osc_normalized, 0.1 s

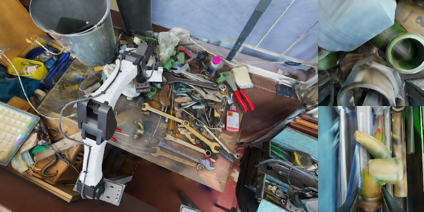R 187 -636 -77, -4 -45 -89, -99 16 -3, 24. L 513 188 69, 20 -2 -98, -91 -38 -18, 79. Camera 154 0 753, 36 11 -93, 28 -96 -1

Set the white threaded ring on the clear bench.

[0.000, 0.000, 0.000, 0.000, 0.000, 0.000, 1.00, 0.000, 0.000, 0.000, 0.000, 0.000, 0.000, -0.60]
